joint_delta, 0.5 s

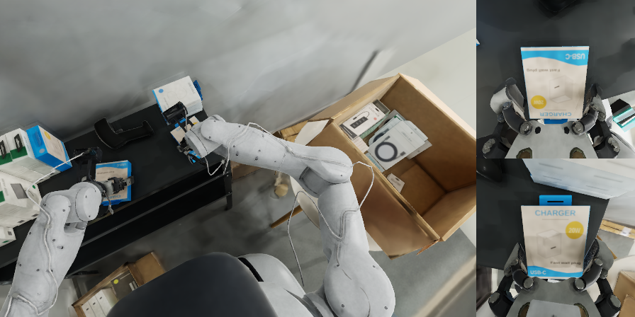R joints -12 -57 19 -83 -24 37 69, 580 -146 19, 49 9 -87, 18 -98 0, 120. L joints 17 -54 -24 -85 22 21 -66, 569 150 24, 46 -18 -87, -38 -93 0, 120. Camera 165 -83 862, 31 -18 -94, -49 -87 0

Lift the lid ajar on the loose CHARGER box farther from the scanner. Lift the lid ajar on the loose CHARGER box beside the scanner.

R500501500500500500500500 L502499500501501501502500
